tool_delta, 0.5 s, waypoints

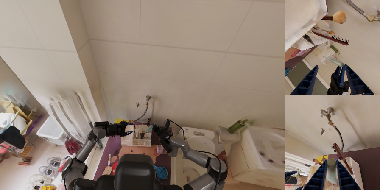R 125 986 589, -36 43 83, 80 59 4, 20. L -59 1011 572, 81 46 37, 8 -71 70, 57. Camera 1229, 2 73 68, 100 -3 0

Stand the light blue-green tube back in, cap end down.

R471500510511519563487 L500500500500500500501
